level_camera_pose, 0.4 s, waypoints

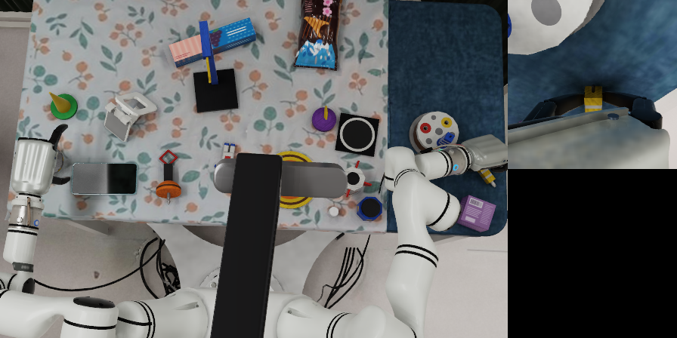R 534 1445 295, 15 95 -26, 83 2 56, 17, tips -4 82 128, -2 123 134, -12 91 82, -30 90 78, -49 95 76. L -412 1318 301, 43 80 42, 4 -48 88, 105, tips 14 36 132, 14 156 141, 22 87 83, 39 88 76, 57 95 71. Camera 1449, 0 98 20, 100 0 0
R633861324515595474583502556017t500500500i500500500m500500500r500500500l500500500 L397829325543580542504452588105t500500500i500500500m500500500r500500500l500500500

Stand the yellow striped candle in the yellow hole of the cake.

R632851326512598484584498554000
